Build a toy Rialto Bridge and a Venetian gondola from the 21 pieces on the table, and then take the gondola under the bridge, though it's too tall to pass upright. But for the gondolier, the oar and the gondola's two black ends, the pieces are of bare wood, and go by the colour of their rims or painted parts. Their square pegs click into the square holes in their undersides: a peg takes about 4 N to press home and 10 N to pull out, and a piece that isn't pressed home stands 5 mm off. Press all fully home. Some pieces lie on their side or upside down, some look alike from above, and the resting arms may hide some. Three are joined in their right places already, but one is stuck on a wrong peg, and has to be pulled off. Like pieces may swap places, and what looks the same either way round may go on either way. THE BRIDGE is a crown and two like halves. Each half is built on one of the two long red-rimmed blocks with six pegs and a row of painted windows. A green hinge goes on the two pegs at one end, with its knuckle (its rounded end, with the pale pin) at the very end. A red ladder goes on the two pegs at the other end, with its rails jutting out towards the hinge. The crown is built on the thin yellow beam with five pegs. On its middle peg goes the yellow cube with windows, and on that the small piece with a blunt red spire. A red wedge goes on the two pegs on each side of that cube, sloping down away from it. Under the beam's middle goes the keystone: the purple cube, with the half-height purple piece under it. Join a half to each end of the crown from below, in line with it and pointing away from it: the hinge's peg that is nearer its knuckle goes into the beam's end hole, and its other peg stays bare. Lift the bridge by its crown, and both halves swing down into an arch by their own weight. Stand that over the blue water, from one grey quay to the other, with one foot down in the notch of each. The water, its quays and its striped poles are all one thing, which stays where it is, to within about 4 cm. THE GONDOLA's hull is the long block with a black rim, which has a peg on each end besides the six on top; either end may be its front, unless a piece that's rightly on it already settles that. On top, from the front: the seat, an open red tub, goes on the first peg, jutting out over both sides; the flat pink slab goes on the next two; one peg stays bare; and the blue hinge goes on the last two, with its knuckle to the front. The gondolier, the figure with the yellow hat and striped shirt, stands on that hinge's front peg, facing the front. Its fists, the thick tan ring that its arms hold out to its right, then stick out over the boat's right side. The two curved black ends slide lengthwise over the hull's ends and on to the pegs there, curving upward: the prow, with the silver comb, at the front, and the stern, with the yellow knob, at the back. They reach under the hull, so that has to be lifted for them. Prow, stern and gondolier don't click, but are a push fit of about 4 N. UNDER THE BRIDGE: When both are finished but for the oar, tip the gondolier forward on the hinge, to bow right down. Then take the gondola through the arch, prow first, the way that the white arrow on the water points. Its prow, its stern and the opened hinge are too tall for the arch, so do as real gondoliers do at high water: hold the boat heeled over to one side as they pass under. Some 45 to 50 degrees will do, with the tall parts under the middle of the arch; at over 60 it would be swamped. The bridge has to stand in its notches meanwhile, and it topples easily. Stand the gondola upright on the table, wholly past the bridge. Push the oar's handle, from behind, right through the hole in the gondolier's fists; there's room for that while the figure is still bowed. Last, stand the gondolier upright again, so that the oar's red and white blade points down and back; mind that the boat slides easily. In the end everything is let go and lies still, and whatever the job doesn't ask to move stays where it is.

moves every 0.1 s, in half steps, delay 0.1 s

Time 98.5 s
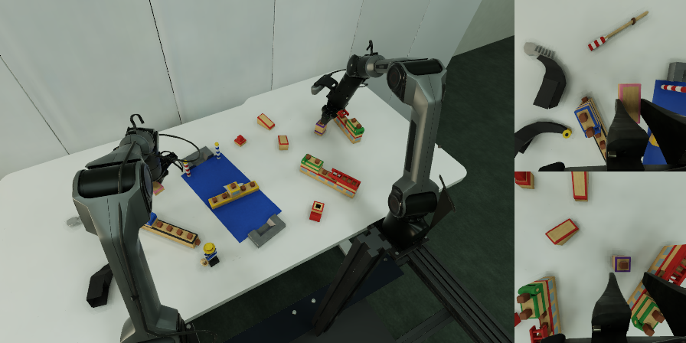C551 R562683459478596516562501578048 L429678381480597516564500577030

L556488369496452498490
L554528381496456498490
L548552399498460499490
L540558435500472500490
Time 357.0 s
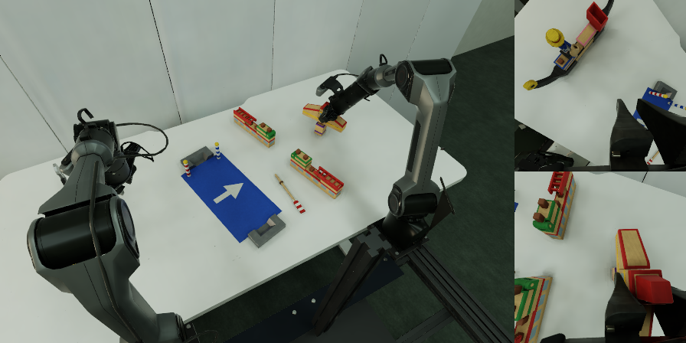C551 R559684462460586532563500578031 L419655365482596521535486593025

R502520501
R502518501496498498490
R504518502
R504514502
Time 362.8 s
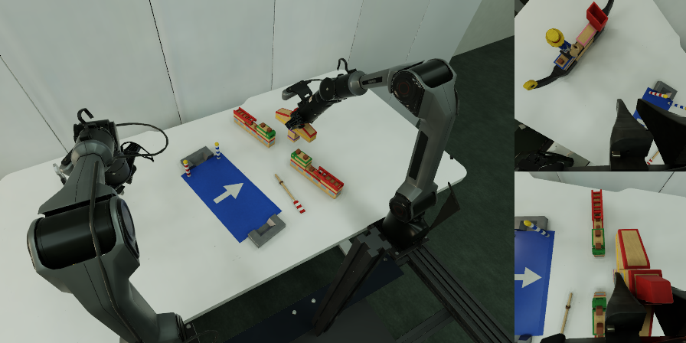C551 R532675443466586537576502565031 L419655365482596521535486593025

hold
hold
R492500489502498501490
R485500481504498502490
R473504467504498505490
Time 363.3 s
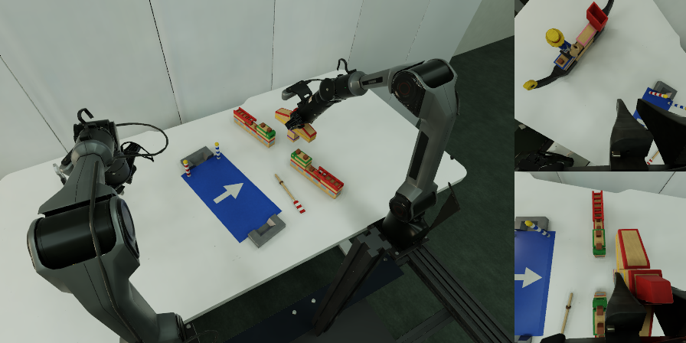C551 R531675442465586538576502565031 L419655365482596521535486593025

R466506458506500506490
R467510461506500506490
R469512465506500506490
R479510480
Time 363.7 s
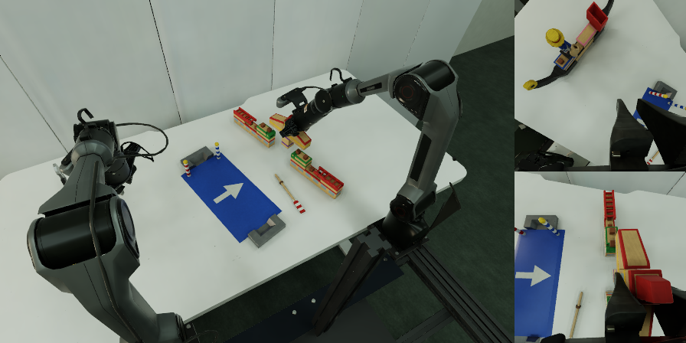C551 R526676435463584540575502566031 L419655365482596521535486593025

R488508489
R495504497
hold
hold
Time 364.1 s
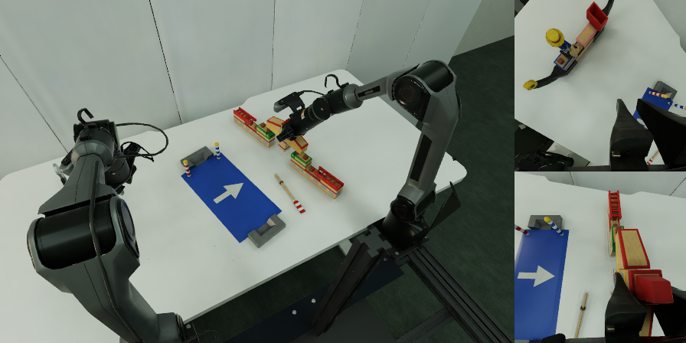C551 R524677433462583541575501566031 L419655365482596521535486593025

hold
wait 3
R500506500
R499508502
R500514500
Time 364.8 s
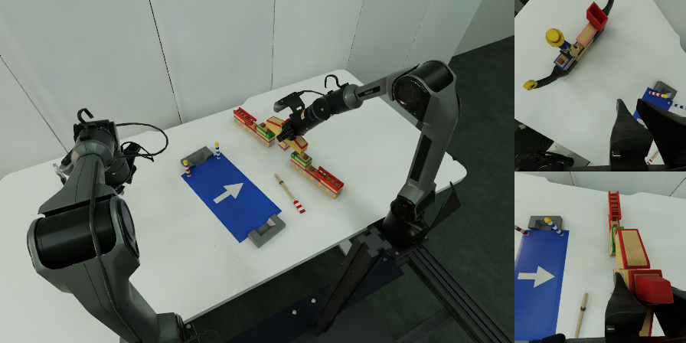C551 R524677434462582542575501566031 L419655365482596521535486593025

R501520498496500498490
R503524495496500495490
R505524491494500494490
R503520495
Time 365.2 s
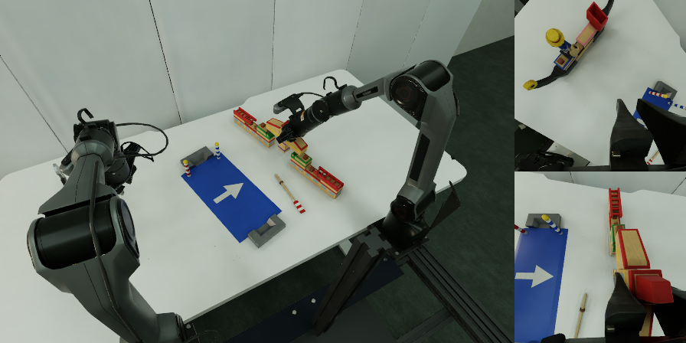C551 R524679433462583541575501566031 L419655365482596521535486593025

R503520495
R501516498
R500516500
R497514501496500498490
